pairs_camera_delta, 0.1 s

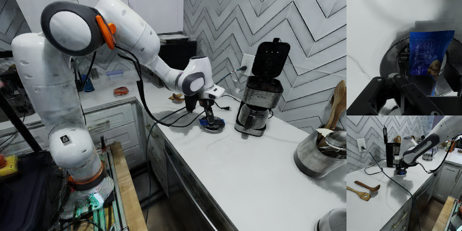R 198 31 780, 28 79 55, 0 -57 82, 58. Camera 515, -2 -82 -57

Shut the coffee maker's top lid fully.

position x=-2 y=-33 z=-24 rotation rx=-0.1 ry=+2.1 rz=-1.2 grip=-1
